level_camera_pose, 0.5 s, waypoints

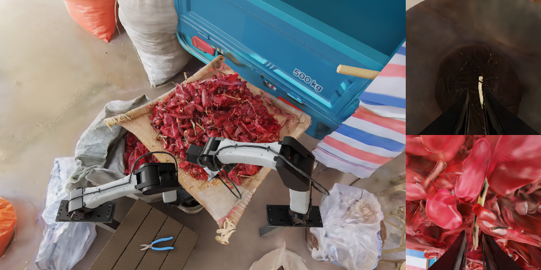R 132 857 407, 41 74 53, -71 -11 70, 20. L -41 1216 369, 27 82 51, 87 1 -49, 20. Camera 1428, 2 87 50, 100 -3 0
R533714352541574553429489570020 L490804342527582551587501451020

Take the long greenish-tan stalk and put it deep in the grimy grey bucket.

R532712351541575553429489570006 L490804342527582551587502451020
